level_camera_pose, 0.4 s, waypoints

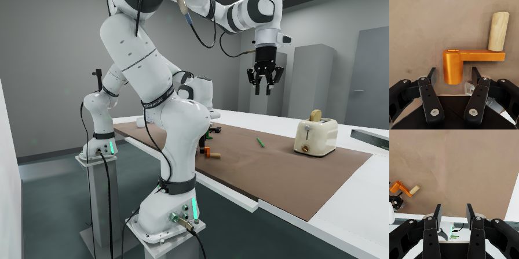R 264 24 785, 0 100 0, 70 0 -72, 42. L 39 308 938, 0 100 6, -10 6 -99, 61. Camera 327, 0 22 98, 100 0 0
R566506446500600500570500428042 L510577484500600506490506401061

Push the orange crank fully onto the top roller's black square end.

L509577485500600507490507401061
